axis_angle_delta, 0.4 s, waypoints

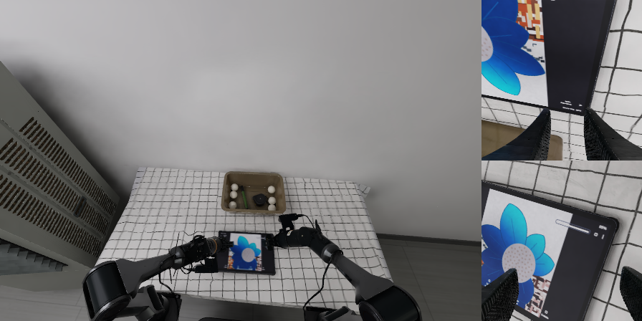R 251 -109 99, 20 41 -89, 35 -88 -32, 79. L 227 109 81, 39 -16 -91, -6 98 -20, 25. Camera -44 13 936, 65 4 -76, 8 -100 1

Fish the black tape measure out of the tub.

right position: 10.2 1.4 3.9; rotation: -0.25 -0.42 0.87 42.7; gripper: 8.0
left position: 5.3 -1.5 -0.2; rotation: -0.84 -0.53 -0.08 17.2; gripper: 2.4
